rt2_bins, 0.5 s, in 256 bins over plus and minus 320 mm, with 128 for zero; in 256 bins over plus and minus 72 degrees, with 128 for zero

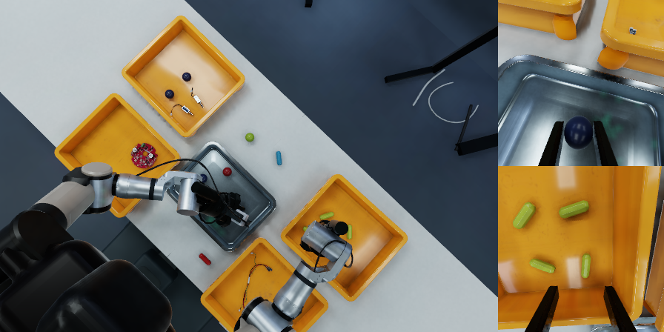R 439 -308 89, 0 -8 -100, -100 7 0, 55. L 303 -77 25, 17 -66 -73, -97 -25 0, 33. Camera 410 -26 1190, 4 4 -100, 70 -72 0

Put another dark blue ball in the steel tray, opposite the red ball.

0 128 128 128 128 128 128 0 128 128 132 128 128 128 56
